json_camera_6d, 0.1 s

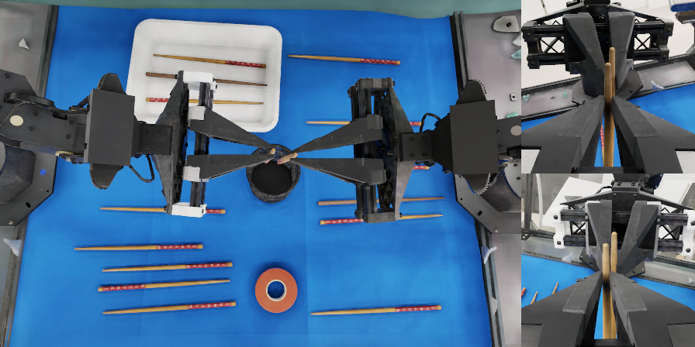R 44 -20 378, -100 6 -1, -6 -100 0, 3. L 4 -24 382, 100 8 2, -8 100 -1, 4. Camera 665, 2 -21 -98
{"right": {"position": [0.044, -0.020, 0.378], "rotation": [0.010, 0.002, -1.000, -0.056, -0.998, -0.002], "gripper": 0.003}, "left": {"position": [0.004, -0.024, 0.382], "rotation": [0.023, -0.005, -1.000, -0.080, 0.997, -0.006], "gripper": 0.004}}

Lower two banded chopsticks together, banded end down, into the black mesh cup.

{"right": {"position": [0.045, -0.007, 0.411], "rotation": [0.011, 0.049, -0.999, -0.073, -0.996, -0.050], "gripper": 0.000}, "left": {"position": [0.002, -0.008, 0.414], "rotation": [0.019, 0.042, -0.999, -0.098, 0.994, 0.039], "gripper": 0.000}}
